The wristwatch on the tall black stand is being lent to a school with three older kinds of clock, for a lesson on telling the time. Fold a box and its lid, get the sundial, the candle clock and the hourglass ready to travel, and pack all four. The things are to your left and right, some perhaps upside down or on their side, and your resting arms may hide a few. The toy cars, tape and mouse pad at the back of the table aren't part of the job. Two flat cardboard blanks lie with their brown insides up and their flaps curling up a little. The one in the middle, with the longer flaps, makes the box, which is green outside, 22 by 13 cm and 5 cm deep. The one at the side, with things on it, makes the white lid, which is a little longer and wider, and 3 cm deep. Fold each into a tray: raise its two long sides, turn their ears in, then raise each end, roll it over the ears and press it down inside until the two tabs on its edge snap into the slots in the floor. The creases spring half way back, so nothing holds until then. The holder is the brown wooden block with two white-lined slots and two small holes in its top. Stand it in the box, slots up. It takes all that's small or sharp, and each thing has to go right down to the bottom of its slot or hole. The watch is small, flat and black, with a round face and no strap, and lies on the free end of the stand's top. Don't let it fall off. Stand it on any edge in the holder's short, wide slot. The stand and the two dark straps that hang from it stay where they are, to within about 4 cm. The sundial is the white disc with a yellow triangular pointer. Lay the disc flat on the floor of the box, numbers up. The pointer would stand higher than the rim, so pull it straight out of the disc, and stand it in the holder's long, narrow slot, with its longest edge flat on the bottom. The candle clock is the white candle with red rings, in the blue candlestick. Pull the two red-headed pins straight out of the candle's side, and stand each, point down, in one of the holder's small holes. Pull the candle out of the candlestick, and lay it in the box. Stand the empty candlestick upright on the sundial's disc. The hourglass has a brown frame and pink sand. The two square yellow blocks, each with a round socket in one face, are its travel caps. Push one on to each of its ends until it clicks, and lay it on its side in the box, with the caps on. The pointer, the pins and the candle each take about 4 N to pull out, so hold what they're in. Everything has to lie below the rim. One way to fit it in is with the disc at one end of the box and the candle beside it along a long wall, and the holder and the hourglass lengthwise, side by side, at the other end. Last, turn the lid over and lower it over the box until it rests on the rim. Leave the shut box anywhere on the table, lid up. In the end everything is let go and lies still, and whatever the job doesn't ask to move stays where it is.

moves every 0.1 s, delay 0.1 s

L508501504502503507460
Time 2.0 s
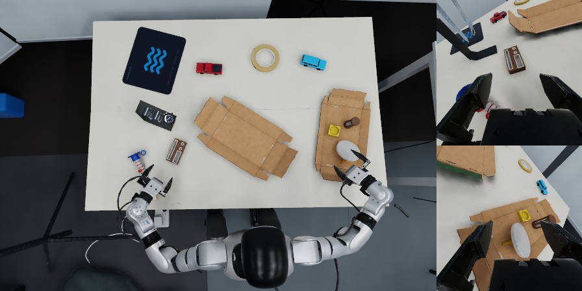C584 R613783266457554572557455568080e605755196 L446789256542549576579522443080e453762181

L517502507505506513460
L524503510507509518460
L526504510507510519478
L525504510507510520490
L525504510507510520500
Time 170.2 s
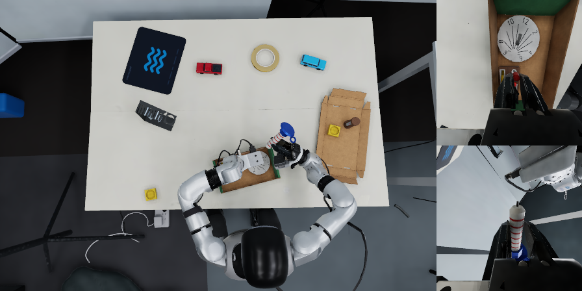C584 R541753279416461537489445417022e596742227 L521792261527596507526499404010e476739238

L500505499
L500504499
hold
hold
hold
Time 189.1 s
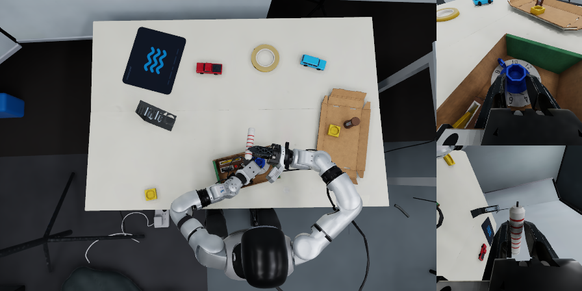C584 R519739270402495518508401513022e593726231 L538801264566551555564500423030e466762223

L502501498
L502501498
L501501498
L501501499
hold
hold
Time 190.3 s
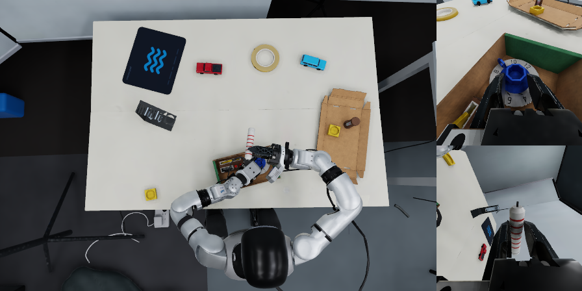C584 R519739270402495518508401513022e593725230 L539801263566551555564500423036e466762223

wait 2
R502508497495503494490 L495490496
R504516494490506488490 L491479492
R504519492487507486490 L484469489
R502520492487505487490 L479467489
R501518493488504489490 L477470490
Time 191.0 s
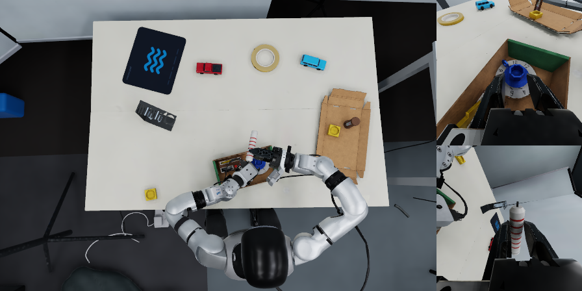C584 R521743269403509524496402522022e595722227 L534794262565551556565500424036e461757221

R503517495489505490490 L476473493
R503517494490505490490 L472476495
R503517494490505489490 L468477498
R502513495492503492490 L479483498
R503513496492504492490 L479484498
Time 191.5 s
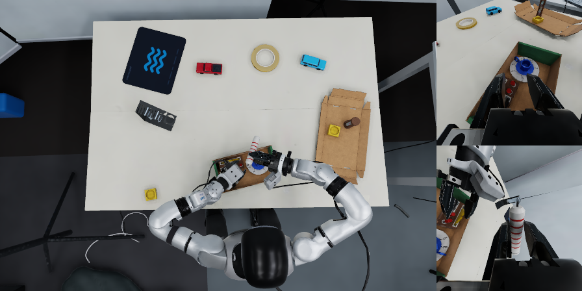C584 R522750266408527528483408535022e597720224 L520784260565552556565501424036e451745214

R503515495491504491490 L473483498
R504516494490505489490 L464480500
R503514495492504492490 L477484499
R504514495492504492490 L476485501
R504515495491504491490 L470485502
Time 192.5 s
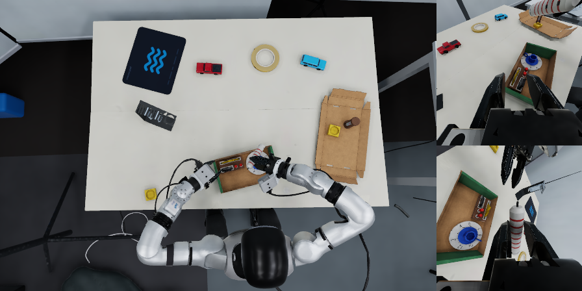C584 R525760262423557529467425558022e596716223 L496772260568550553562499422036e446726198

R505517494491504490490e497502504 L493509507
R505516494491504490490 L514519506
R504516493491504489490 L524527506
R503511495494503492490 L516521504499498503500
R505515494492504489490 L504511503500498503500
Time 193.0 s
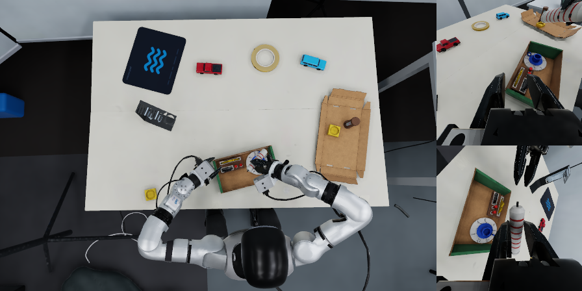C584 R526766260434571525461439569022e594715225 L499777263568549554563498422036e446731201

R506520492488506486490 L496504502500498503500
R507524490486507483490 L496502501
R510525491485509482490 L496501500
R511525492485509481490 L496501501
R511524492485509481490 L496501501e499503497
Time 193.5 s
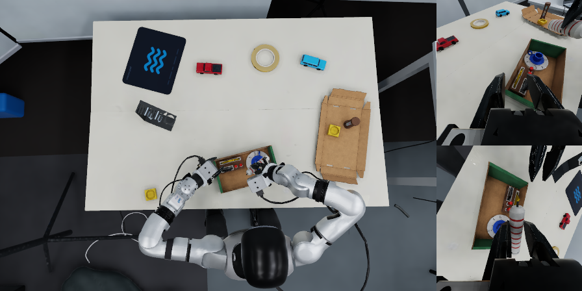C584 R528774256452587515456461581022e587712230 L500779263567550554563499423036e446733203

R511524492486509482490 L496501501
R512523493486509482490 L498498502
R512522493486509482490 L500496503
R511522493486510482490
R509515496491507488490 L499502499
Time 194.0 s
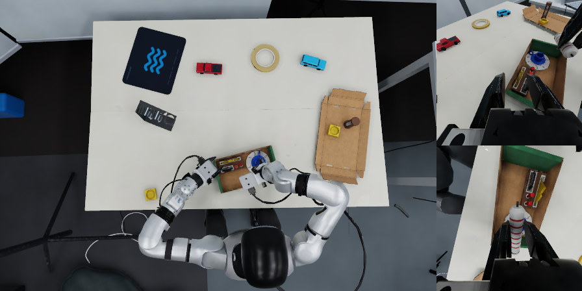C584 R531783251478597499459491591022e576712237 L499779263566551555564500423036e446733202

R509514496492507489490
R509513496492506489490
R508515495491505488490
R507510498494504492490
R507508499495504493490
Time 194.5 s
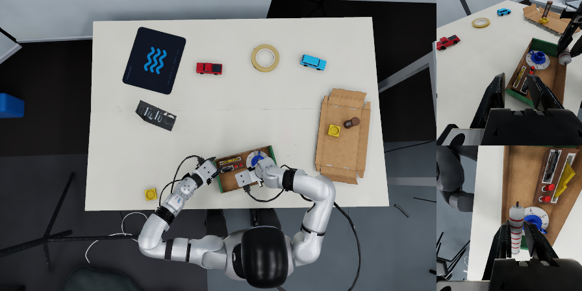C584 R533789249493599488466509593022e568715240 L499779263566551555564500423036e446733202

R507508498495504493490
R506510497495503492490
R506510497495503492490
R507509497495504492490
R507507498496503493490
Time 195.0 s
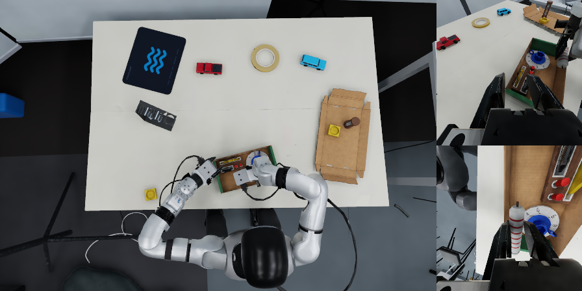C584 R534792247501598481470519594022e564717241 L499779263566551555564499423036e446733202

R506505499497502495490
R505503500499501497490e501506502
R504502501
R503501502
R503501502
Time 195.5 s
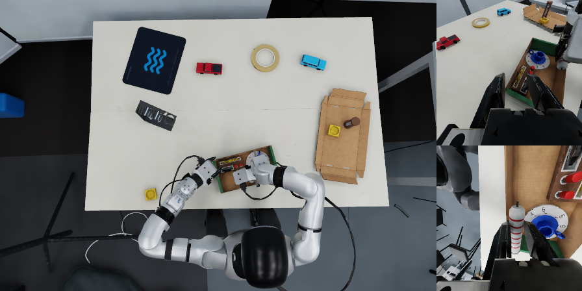C584 R535793246504597477474523594022e562719242 L499779263566551555564499423036e446733202

R503501502
R502501501
hold
hold
hold
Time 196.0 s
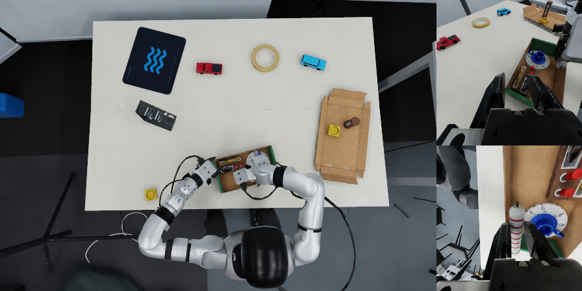C584 R535793247505597478474523594022e562720242 L499779263566551555564499423036e446733202

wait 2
R501509500
R502516500499501500490
R503517501
R502514501
R501512501
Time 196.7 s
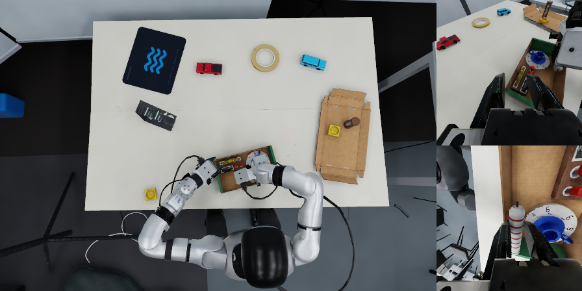C584 R536798246505597476475525594022e562723243 L499779263566551555564499423036e446733202

R500511501
R500510501
R500509501
R500509501
R500508501
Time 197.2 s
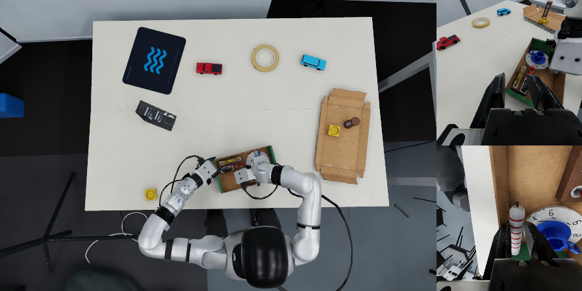C584 R537803246505597476475524594022e562727243 L499779263566551555564499423036e446733202

R500507501
R500504501
hold
hold
hold
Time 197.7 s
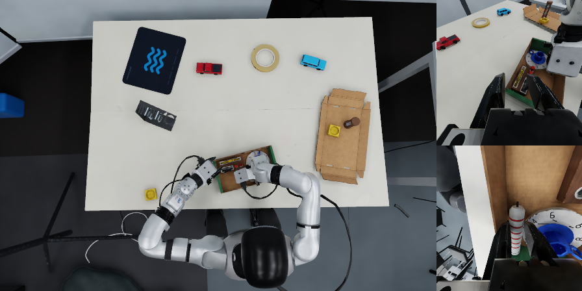C584 R536805246505597476475524594022e562728243 L499779263566551555564499423036e446733202

R500501500500500500514
R500501500500500500505
hold
hold
hold
hold
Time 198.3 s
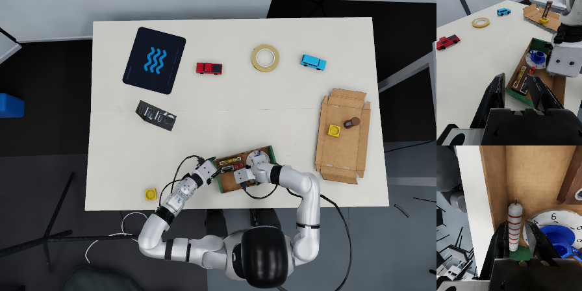C584 R536805246505597476475525594026e562727243 L499779263566551555564499423036e446733202

R500489502
R499478505
R502466513503503501500
R505462518505505502500
R511471522508510504500
R514483523511512505500
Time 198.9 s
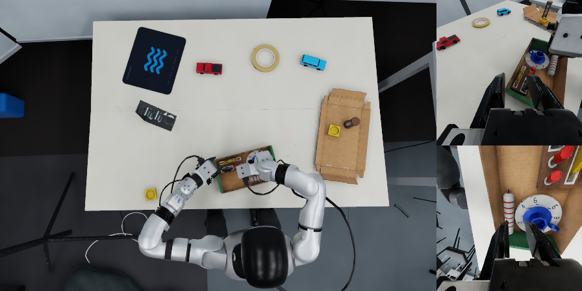C584 R538794253503599483479517596026e565721242 L499779263566551555564499423036e446733202

R517491524514514505500
R516492523515514504500
R516493521515515504500
R517494520514516503500
R517495519514516503500
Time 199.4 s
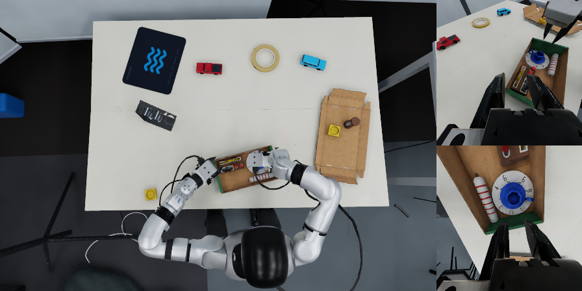C584 R547791264497600506500494600026e575718239 L499779263566551555564499423036e446733202

R516495519514516503500
R516495518514517502500
R516495517513517502500
R516496516513517501500e513512497
R516496516513517501500e512513497
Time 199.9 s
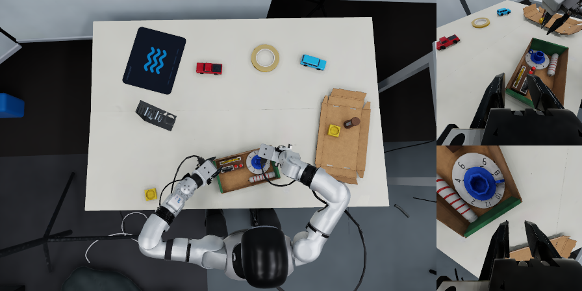C584 R557790273501596529526472593026e581720237 L499779263566551555564499423036e446733202

R515495516514518500500
R515494517514518500500
R516497514513519499500
R516497514512519499500
R516498512512519499500
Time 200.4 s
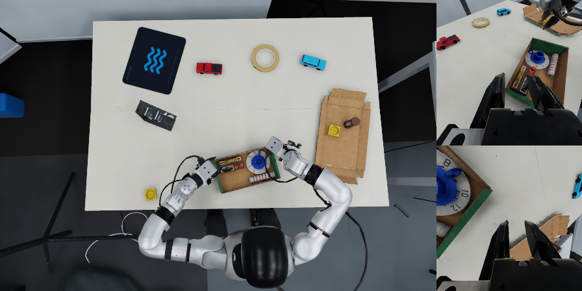C584 R566790280515588546547453575026e585725236 L499779263566551555564499423036e446733202

R515499511512519499500
R515500510512519498500
R515500510511519497500
R516501509511519497500e499521501
R516501508510520497500e498524501
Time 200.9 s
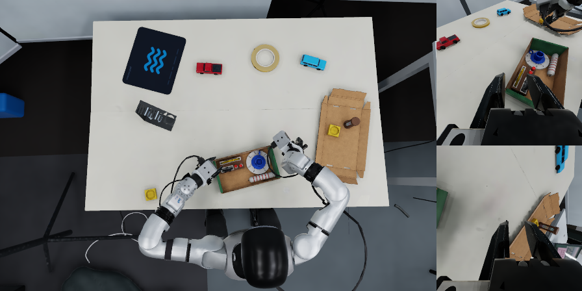C584 R575791284535577553561438550026e585731237 L499779263566551555564499423036e446733202

R517501508510520496500
R516498509511520495500
R519501507510520495500
R519504505509520494500
R519504503508519494500e490521500
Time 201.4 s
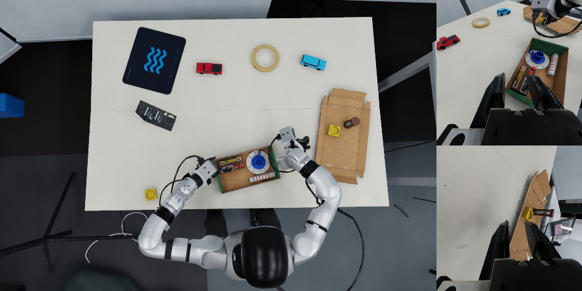C584 R584794286558565549564426522026e583740238 L499779263566551555564499423036e446733202

R517504502507517495500e490521500
R515501503506514495500
R512498504506511495500
R510500502504509496500
R508502501504507497500
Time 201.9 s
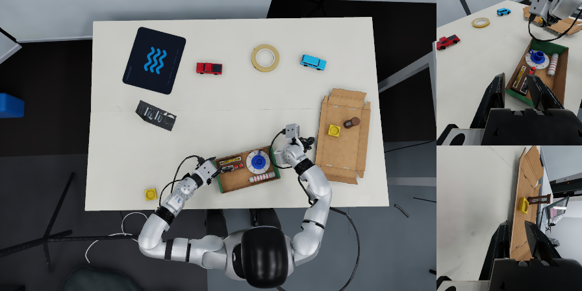C584 R591796285574555539559420502026e578747238 L499779263566551555564499423036e446733202

R508502501503506497500e494511498
R508502500503506497500e493511498
R508500501503506497500
R504497503503504499500
R502498503
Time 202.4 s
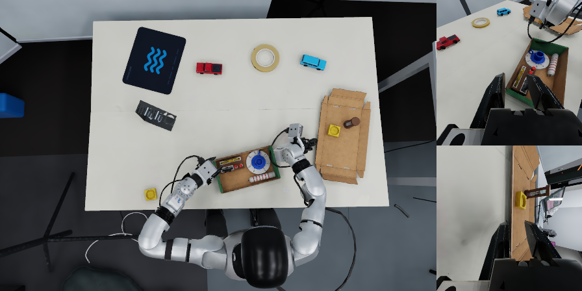C584 R594798284580550532555417494026e575751238 L499779263566551555564499423036e446733202

R499498503
R498498504
R498498504
R498498504
R498498503
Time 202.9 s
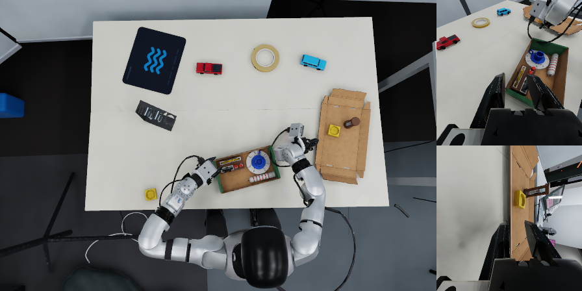C584 R595798284581550531555417493026e575751238 L499779263566551555564499423036e446733202

R499498502
R499499501
hold
hold
R504508500500499500491
R507515500500499500491
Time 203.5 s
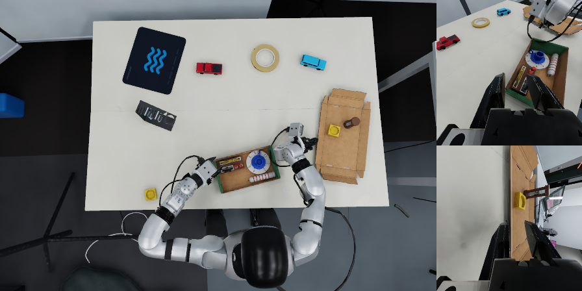C584 R595798285580551532555417493024e575751238 L499779263566551555564499423036e446733202

R509517499500499500495
R510515497
R511510497
R512507497
R509505497
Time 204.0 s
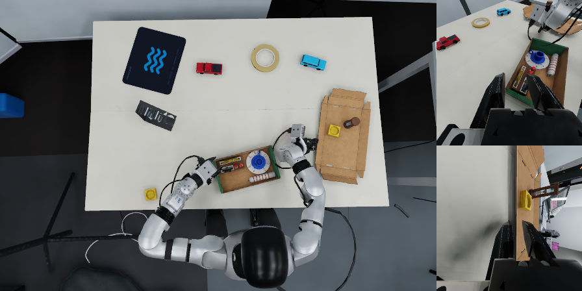C584 R598803285579551534557418493018e575753237 L499779263566551555564499423036e446733202

R508505497
R509505497
R511505496
R511505496
R508504497
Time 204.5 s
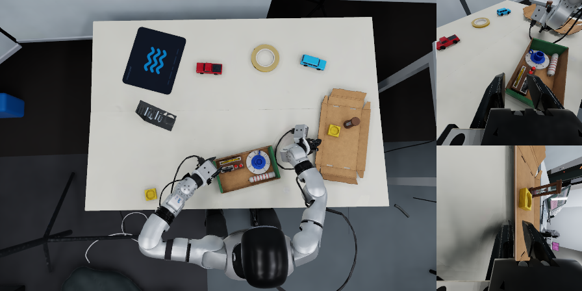C584 R601804285579551533556418492018e576753236 L499779263566551555564499423036e446733202

R503503498
R503502497
R502502497
R502503497
R502503497
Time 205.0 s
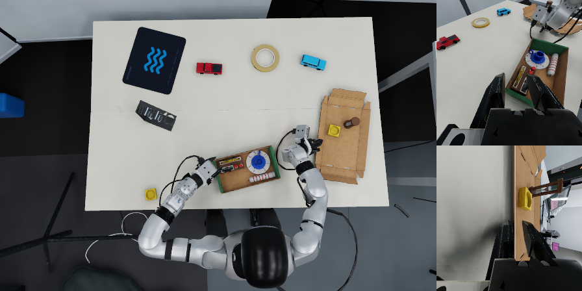C584 R602805284579551534556418493018e577753236 L499779263566551555564499423036e446733202

R501502498
hold
hold
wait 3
R500500500500500500483
R500500500500500500483
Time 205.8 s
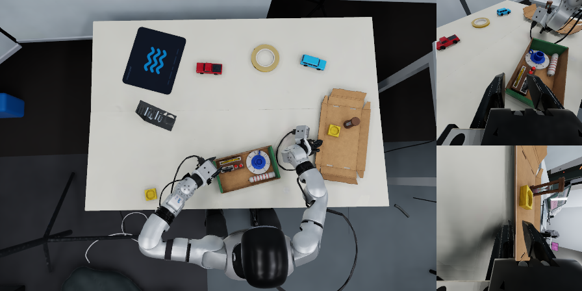C584 R602805284579551533556417493012e577753236 L499779263566551555564499423036e446733202

R500500500500500500495
hold
hold
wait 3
R499500497500498500499
R498500494500495500499
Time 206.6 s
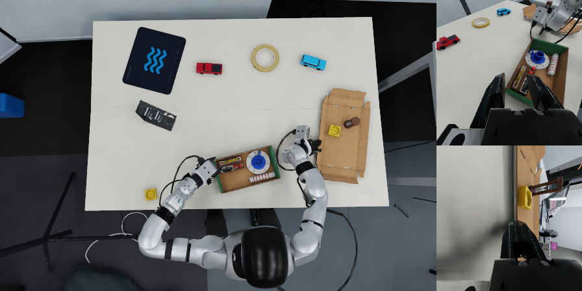C584 R603805284580550534555417493002e578754235 L499779263566551555564499423036e446733202

R495501489500491500499
R492500486500489501499
R488501484500485501499
R486501482500482502499
R486500480500480502499
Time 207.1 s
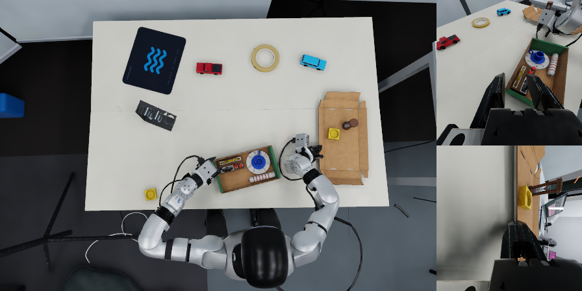C584 R602805278575549545555416501002e588753229 L499779263566551555564499423036e446733202

R486501479500478502499
R486501479500478502499
R487501480500479501499
R489501487500485501499
R491501489500486501499
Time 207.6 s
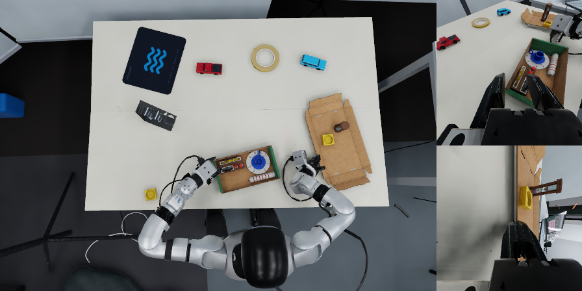C584 R599805269559550564553417517002e598750220 L499779263566551555564499423036e446733202

R494501489500488501499
R495501487500488501499
R496501492500492501499
R496501493500493501499
R497501492500493501499
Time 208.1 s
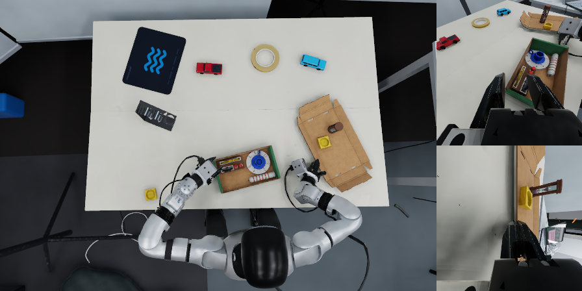C584 R598805266548550572550417525002e602748216 L499779263566551555564499423036e446733202

R498500490500491500499
R498501492500494500499
R498501493500494500499
R498501493500494500499
R498501494499495501499
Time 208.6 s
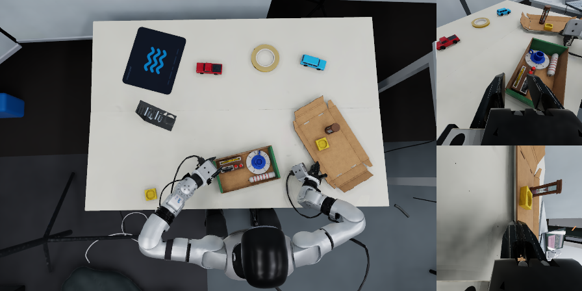C584 R597805263541550576547417529002e604746213 L499779263566551555564499423036e446733202

R499501496
R499501497e502502494
R499501497e501503495
R500500498
R499501498
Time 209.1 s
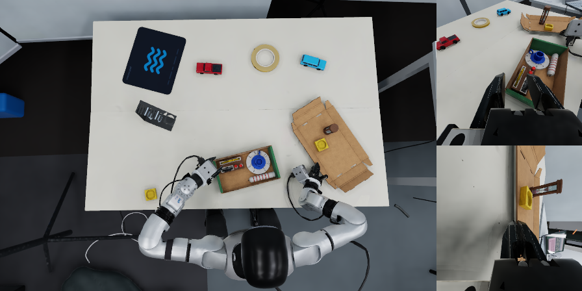C584 R597805263539550577547417531002e605745212 L499779263566551555564499423036e446733202

R499501498
hold
hold
hold
hold
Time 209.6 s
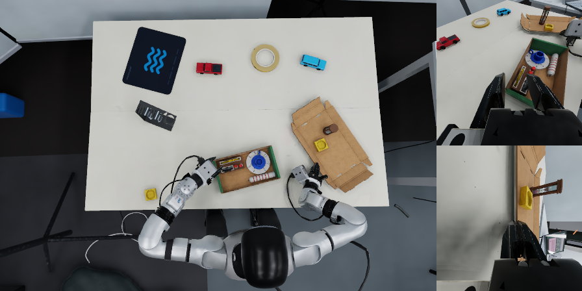C584 R597805262538551577547417531002e605745212 L499779263566551555564499423036e446733202

R500501499500500500516
R500501499500500500516
R501499500501500499511
R501498502
R501498502
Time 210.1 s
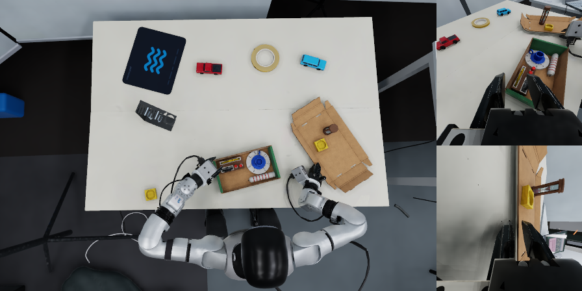C584 R597805262538551577547417532016e605745211 L499779263566551555564499423036e446733202

R501499501
R492495496
R483491491
R482479490501502503500
R486467495502503505500
R497473505504506511500
R503485512506508516500
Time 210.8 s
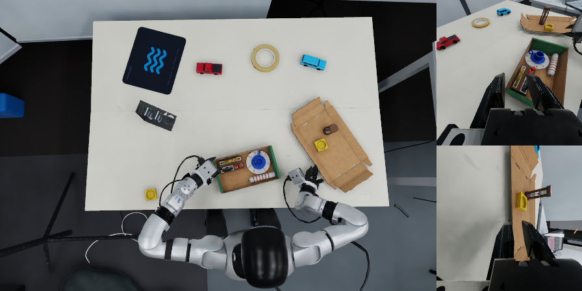C584 R592798260538551577550418529017e605743211 L499779263566551555564499423036e446733202

R509493518508510520500
R510493521509510521500
R511492523510510520500
R511491524510511520500
R512491523510511520500
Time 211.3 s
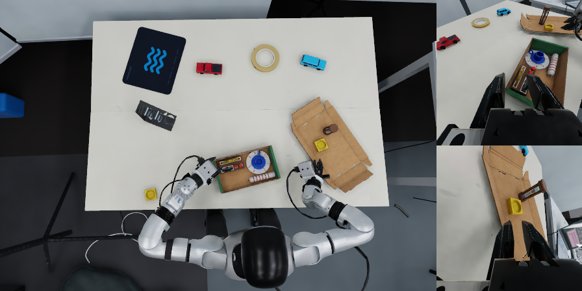C584 R595795266534553578573434513017e607738208 L499779263566551555564499423036e446733202

R514491523510511520500
R514490523510511520500
R514489524510512520500
R515489523510512520500
R516490523510512520500
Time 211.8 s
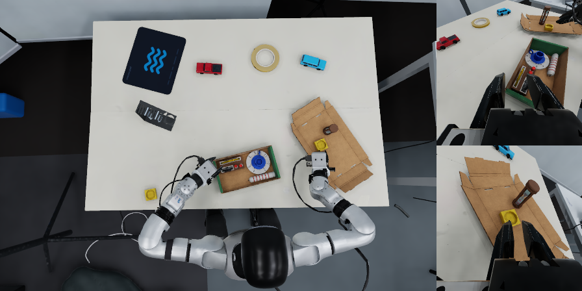C584 R600793275530553580590457494017e607738208 L499779263566551555564499423036e446733202

R510492516507508513500
R510491515506508512500
R509491515506508512500
R509491516507508513500e499508499
R508491512506506508500
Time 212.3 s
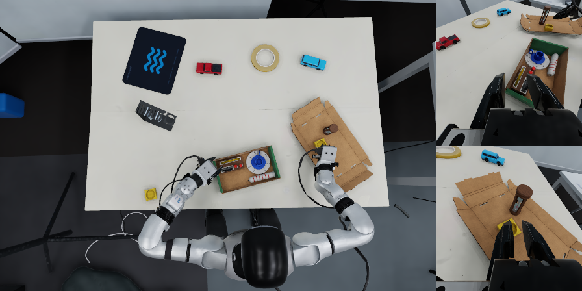C584 R603792281527553580596478481017e607739208 L499779263566551555564499423036e446733202

R508490511505505506500
R507490512505504506500
R507492511505505507500
R507491512505506508500
R507490512505506508500
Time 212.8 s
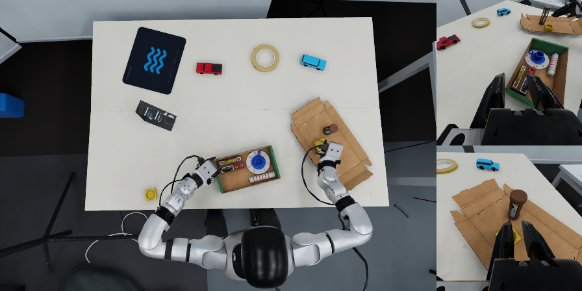C584 R605792284527552581596489475017e607742208 L499779263566551555564499423036e446733202

R506491510505505506500
R505491507504503504500
R504491506504502502500
R504493504503502501500
R505493504502502500500
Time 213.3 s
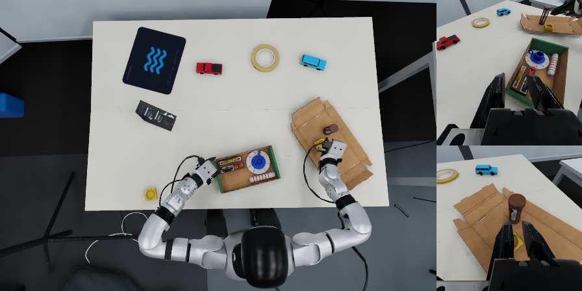C584 R606791286526551582596496472017e606742208 L499779263566551555564499423036e446733202

R504493503
R503494503
R502496502
R501497501
hold
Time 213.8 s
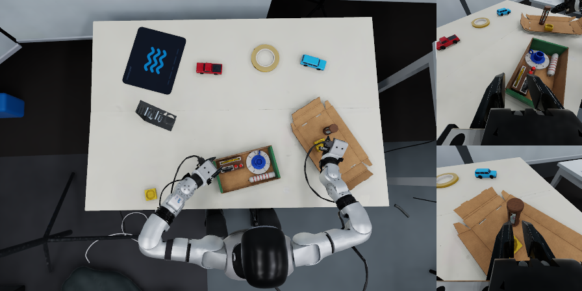C584 R607790287527550582595497470017e606742208 L499779263566551555564499423036e446733202

hold
hold
hold
R500500500500500500540
R500500500500500500540
R500500500500500500528
